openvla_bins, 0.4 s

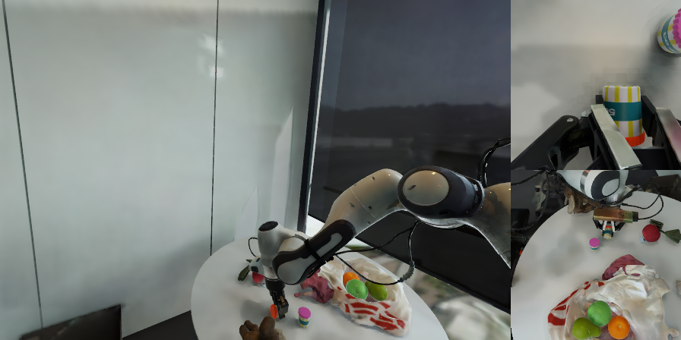R 89 522 754, 14 97 20, 30 15 -94, 38. Camera 639, 7 -99 -14

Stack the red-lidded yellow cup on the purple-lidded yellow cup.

128 128 128 128 128 128 0
